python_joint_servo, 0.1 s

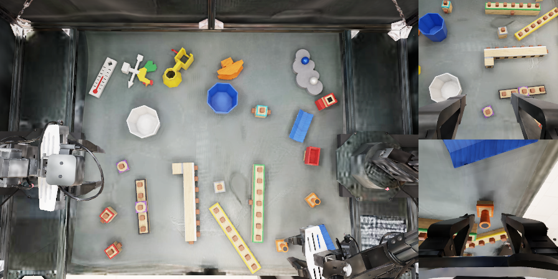R joints 53 1 43 -26 33 -114, -237 -223 45, -6 34 -94, -99 -15 1, 41. L joints -5 -47 38 4 64 -6, -8 235 270, 0 -57 -82, -100 1 0, 55. Camera -8 10 864, 10 -1 -100, 1 -100 1
right.servo_j([0.929, 0.020, 0.748, -0.460, 0.575, -1.998])
right.gripper.move(0.041)
left.servo_j([-0.087, -0.828, 0.672, 0.061, 1.111, -0.103])
left.gripper.move(0.055)

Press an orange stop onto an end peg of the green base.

right.servo_j([0.901, 0.075, 0.753, -0.496, 0.518, -1.970])
right.gripper.move(0.036)
